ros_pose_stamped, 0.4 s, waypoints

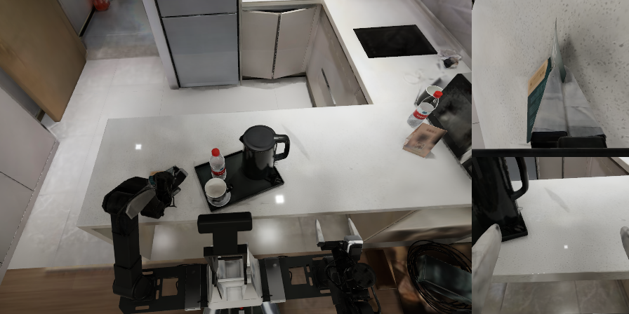R 125 -336 228, 100 -1 -2, -1 -100 -4, 101. L 423 260 67, 82 9 -56, -41 -58 -70, 3. Camera -107 -22 1022, 54 -1 -84, -6 -100 -2
right_pose: {position: {x: 0.1247, y: -0.3356, z: 0.2277}, orientation: {x: -0.715, y: 0.018, z: -0.699, w: 0.013}}
right_gripper: {position: 0.1010}
left_pose: {position: {x: 0.4232, y: 0.2604, z: 0.0669}, orientation: {x: -0.797, y: 0.382, z: -0.397, w: 0.248}}
left_gripper: {position: 0.0029}

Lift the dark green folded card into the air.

left_pose: {position: {x: 0.4208, y: 0.2593, z: 0.1036}, orientation: {x: -0.797, y: 0.380, z: -0.401, w: 0.244}}
left_gripper: {position: 0.0000}
